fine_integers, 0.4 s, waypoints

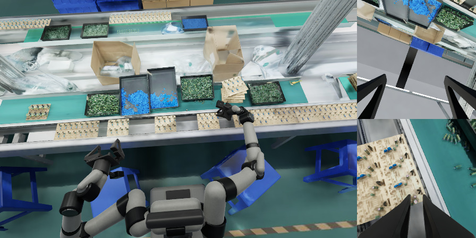R 566 -305 8, 24 59 -77, 94 -34 3, 18. L 279 256 376, 92 1 -39, -14 94 -32, 90. Camera 38 -25 1090, 43 -2 -90, -7 -100 -2
56612,-30528,841,-21620,-15342,-8065,1846,27941,25608,37642,-3560,19478,-2241,8954

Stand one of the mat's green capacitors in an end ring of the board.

56446,-30171,3005,-21754,-15126,-8004,2018,27941,25608,37642,-3560,19478,-2241,8928
